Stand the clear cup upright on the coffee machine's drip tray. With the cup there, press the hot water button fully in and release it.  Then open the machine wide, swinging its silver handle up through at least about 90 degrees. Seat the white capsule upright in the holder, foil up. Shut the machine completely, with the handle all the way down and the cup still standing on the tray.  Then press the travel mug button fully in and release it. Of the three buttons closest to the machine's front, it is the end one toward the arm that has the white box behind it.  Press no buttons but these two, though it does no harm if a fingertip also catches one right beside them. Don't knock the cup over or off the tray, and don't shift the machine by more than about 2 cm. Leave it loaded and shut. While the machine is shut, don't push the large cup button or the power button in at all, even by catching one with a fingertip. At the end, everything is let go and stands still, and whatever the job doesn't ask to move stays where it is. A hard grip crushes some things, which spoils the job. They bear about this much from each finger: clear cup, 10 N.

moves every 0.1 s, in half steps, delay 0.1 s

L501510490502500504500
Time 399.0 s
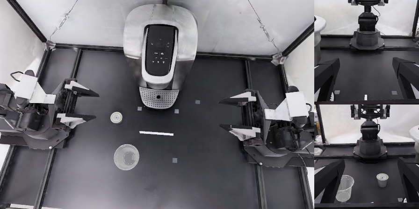C569 R542619292401492506506500600062 L460623298600498495495500400061

L501514486
L500526474501500508500
L502534466501498510493
L502544464501496514493
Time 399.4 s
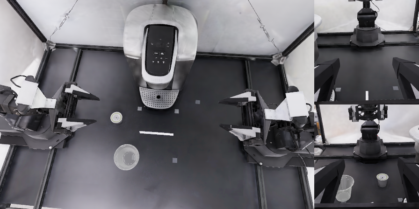C569 R542619292401492506506500600062 L460626294600501494494506400059

L501564450503494522500
L502584436508490530478
L500600418512490533479
L500602412516490533487
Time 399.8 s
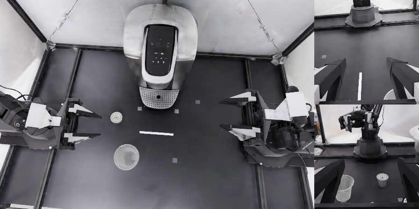C569 R542619292401492506506500600062 L460638284599515497495511401041

L502594412518490531500
L506590411518490531500
L506590407518492529500
L506580415516492527500
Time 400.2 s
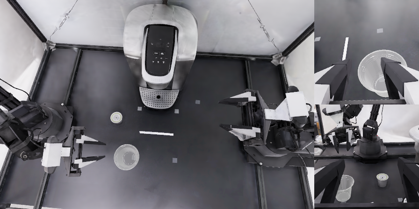C569 R542619292401492506506500600062 L460657269593536505497523403034

L505570423514494523500
L506548443507494516500
L505530458505496510500
L506510476
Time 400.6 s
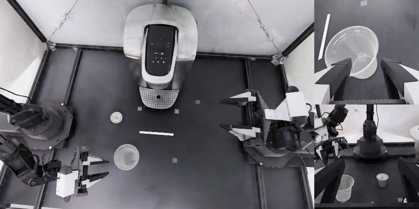C569 R542619292401492506506500600062 L460671257586549513496533406034

L505496486
L503488492
L506486494
L506488494
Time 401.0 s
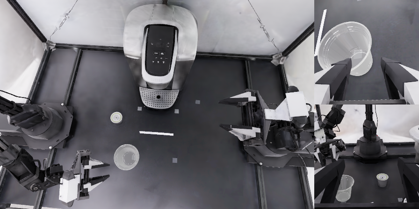C569 R542619292401492506506500600062 L460672256586549514496534406034

L506488494
L504488496
L502490496
L502492498
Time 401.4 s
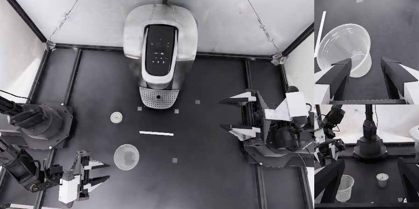C569 R542619292401492506506500600062 L460672256586549514496533406034

L502494500
L500496500
hold
hold
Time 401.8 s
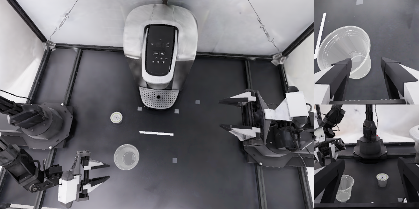C569 R542619292401492506506500600062 L460671255586548514496533406034

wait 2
L518506501
L536510502
L567522510
L585532514
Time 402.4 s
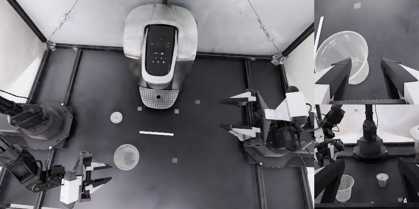C569 R542619292401492506506500600062 L465671255587548512496531405034

L573542515
L553548510
L530544504
L518538503
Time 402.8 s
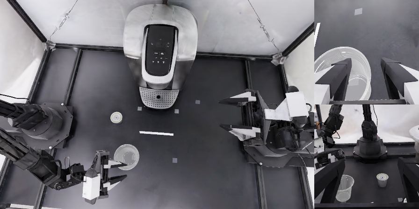C569 R542619292401492506506500600062 L475678256587548513496531405034

L510524505
L505516508
L502508506
L503508508
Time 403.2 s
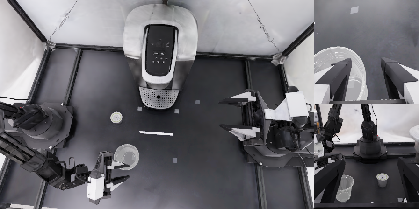C569 R542619292401492506506500600062 L476680256587548512496532405034

L503508508
L503508508
L502506506
L500504502
hold
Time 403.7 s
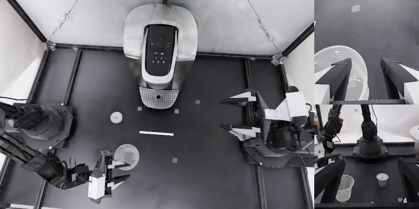C569 R542619292401492506506500600062 L477681257586548513496532405034

hold
hold
hold
L500500500500500500473
L500500500500500500473
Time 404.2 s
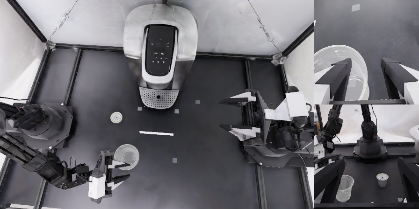C569 R542619292401492506506500600062 L477681257586549513496532405023

L500500500500500500484
hold
hold
hold
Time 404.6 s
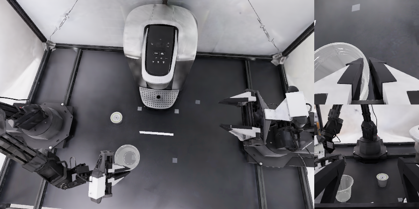C569 R542619292401492506506500600062 L477681257586549513496532405007

hold
L500480502
L500460502
L502432504
L502418504
L502440506
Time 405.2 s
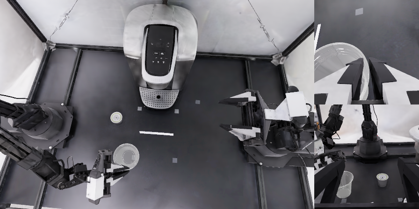C569 R542619292401492506506500600062 L476673257586549514496534406007

L502466502
L502486500
L502488500
L504488498
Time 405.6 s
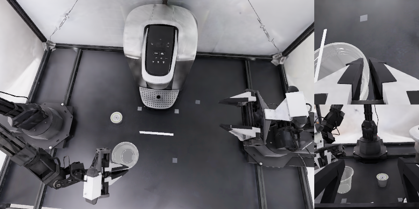C569 R542619292401492506506500600062 L476671258586549514496533406007

L504488498
L502490500
L502494500
hold
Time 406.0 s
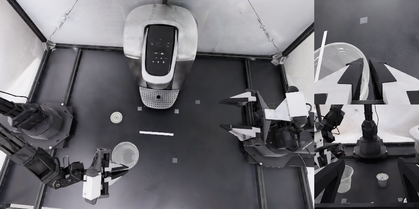C569 R542619292401492506506500600062 L477669257586549513496532405007

hold
hold
L513500519500496500500
L527502538500492500500
L551500577500484500500
